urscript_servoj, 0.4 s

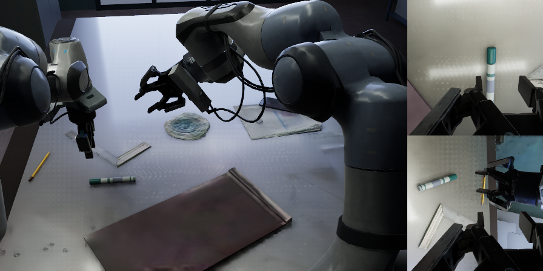R joints 4 27 17 -94 55 132 -10, 670 82 297, 10 78 -61, 4 61 79, 49. L joints 9 33 -13 -93 5 126 84, 685 255 136, 0 -4 -100, 100 2 0, 50. Camera -363 13 880, 82 -8 -56, -9 -100 0
servoj([0.0751, 0.4640, 0.3015, -1.6398, 0.9589, 2.3056, -0.1826]) # right
rq_move(112) # right
servoj([0.1552, 0.5740, -0.2313, -1.6308, 0.0941, 2.1938, 1.4597]) # left
rq_move(109) # left

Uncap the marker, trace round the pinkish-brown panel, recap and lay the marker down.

halt
